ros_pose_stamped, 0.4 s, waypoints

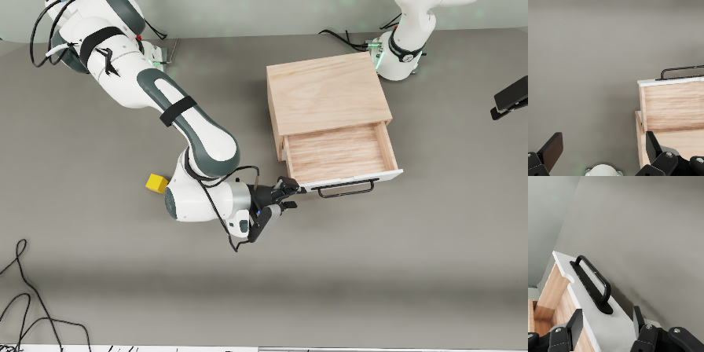R 597 100 188, -18 81 -55, 49 -42 -77, 57. L 524 478 486, -8 2 -100, 5 -100 -3, 89. Camera 797 34 930, -34 -4 -94, 0 100 -4
right_pose: {position: {x: 0.5973, y: 0.1000, z: 0.1876}, orientation: {x: -0.840, y: -0.267, z: -0.045, w: 0.470}}
right_gripper: {position: 0.0566}
left_pose: {position: {x: 0.5245, y: 0.4783, z: 0.4857}, orientation: {x: -0.999, y: -0.026, z: 0.038, w: 0.012}}
left_gripper: {position: 0.0885}

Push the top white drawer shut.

right_pose: {position: {x: 0.5961, y: 0.1090, z: 0.1474}, orientation: {x: -0.833, y: -0.232, z: -0.014, w: 0.502}}
right_gripper: {position: 0.0568}
